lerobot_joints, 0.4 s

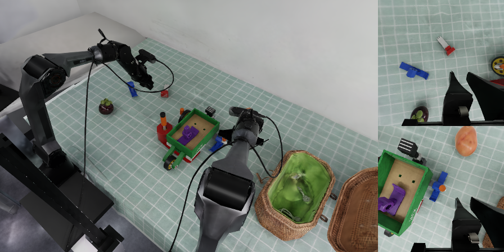R joints 15 108 -80 8 46 -13, 426 -163 106, 32 19 -93, 40 -91 -5, 28. L joints 0 105 -80 -7 47 10, 443 279 123, 38 -8 -92, -12 -99 3, 31. Camera -67 -331 826, 49 38 -79, 61 -79 -1
{"right_j1.pos": 15.1, "right_j2.pos": 107.9, "right_j3.pos": -80.5, "right_j4.pos": 8.2, "right_j5.pos": 45.5, "right_j6.pos": -13.0, "right_grip.pos": 28, "left_j1.pos": -0.4, "left_j2.pos": 104.9, "left_j3.pos": -80.2, "left_j4.pos": -7.0, "left_j5.pos": 46.6, "left_j6.pos": 10.0, "left_grip.pos": 32}

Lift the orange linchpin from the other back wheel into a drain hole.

{"right_j1.pos": 15.1, "right_j2.pos": 107.9, "right_j3.pos": -80.5, "right_j4.pos": 8.2, "right_j5.pos": 45.5, "right_j6.pos": -13.0, "right_grip.pos": 28, "left_j1.pos": -2.2, "left_j2.pos": 111.3, "left_j3.pos": -87.7, "left_j4.pos": -34.6, "left_j5.pos": 59.2, "left_j6.pos": 67.2, "left_grip.pos": 29}
